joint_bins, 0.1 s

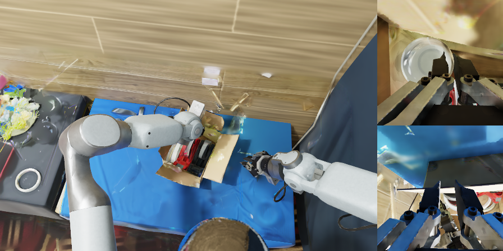R joints -112 -41 62 117 -87 20 -2, 476 -126 143, 39 40 -83, -81 57 -10, 16. L joints 136 73 -75 -80 -141 19 -31, 641 61 51, 45 -8 -89, -31 -95 -7, 8. Camera 42 53 1181, 47 3 -88, 10 -99 2

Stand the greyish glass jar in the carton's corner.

128 128 128 128 128 128 128 41 130 127 125 129 130 130 127 57
